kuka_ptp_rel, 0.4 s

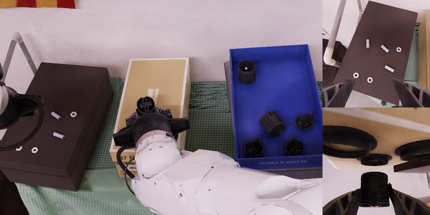R joints 26 -116 -55 -62 -12 14 29, 616 215 160, 86 29 -42, -31 95 3, 36. L joints -61 -68 105 -75 -157 41 -12, 537 442 233, 46 9 -88, 18 -98 0, 57. Camera -2 3 957, 61 18 -78, 11 -98 -14

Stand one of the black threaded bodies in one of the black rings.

R: PTP_REL {A1 -4.75, A2 0.55, A3 1.65, A4 4.94, A5 -5.07, A6 -2.07, A7 1.30}
R: GRIP(25.4)
L: GRIP(58.0)
